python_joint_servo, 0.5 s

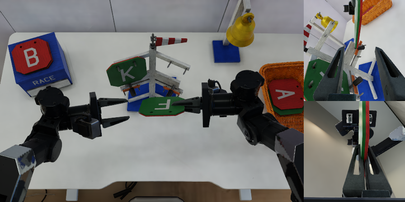R joints 21 110 -56 -36 66 121, 322 -45 278, 3 99 -14, -72 -7 -69, 6. L joints -14 103 -41 -44 -63 56, 315 97 269, 20 -97 -13, -75 -7 -66, 45. Camera 39 25 1035, 36 0 -93, -1 -100 0
right.servo_j([0.370, 1.922, -0.981, -0.624, 1.151, 2.115])
right.gripper.move(0.006)
left.servo_j([-0.253, 1.790, -0.723, -0.776, -1.103, 0.974])
left.gripper.move(0.045)

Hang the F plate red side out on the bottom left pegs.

right.servo_j([0.364, 1.916, -0.978, -0.625, 1.154, 2.113])
right.gripper.move(0.000)
left.servo_j([-0.357, 1.866, -0.774, -0.913, -1.046, 0.891])
left.gripper.move(0.046)
